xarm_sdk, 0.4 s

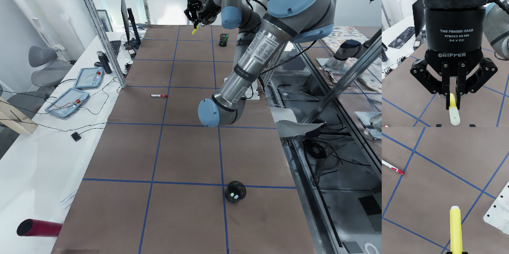R 379 33 500, -13 23 -97, -87 -49 0, 14. L 344 100 561, 34 -62 -71, -88 -48 -1, 34. Camera 380 1054 923, 2 -58 -82, -100 -3 0
right.set_servo_cartesian([379.4, 33.2, 500.4, -179.9, 15.1, -60.8])
right.set_gripper_position(131)
left.set_servo_cartesian([344.1, 100.3, 560.6, -179.6, -44.8, -61.6])
left.set_gripper_position(330)

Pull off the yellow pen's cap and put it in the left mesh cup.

right.set_servo_cartesian([379.4, 33.2, 500.4, -179.9, 15.0, -60.9])
right.set_gripper_position(0)
left.set_servo_cartesian([352.4, 83.8, 541.9, -180.2, -44.6, -60.7])
left.set_gripper_position(332)
